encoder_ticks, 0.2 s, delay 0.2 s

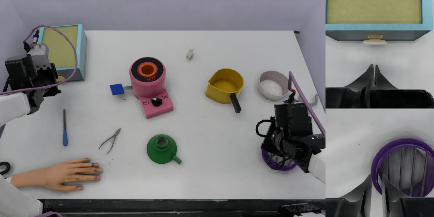R joints 6 64 30 -26 17 27, 235 -316 51, 52 -24 -82, -42 -91 -1, 12. L joints 9 100 53 12 2 2, 448 380 73, 81 10 -57, 12 -99 0, 0. Camera -35 16 727, 51 -1 -86, -1 -100 1
2119,2775,2387,1748,2238,2351,12,2150,3182,2649,2180,2074,2073,0

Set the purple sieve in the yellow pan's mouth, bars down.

2124,2797,2369,1783,2247,2357,12,2150,3182,2649,2180,2074,2073,0
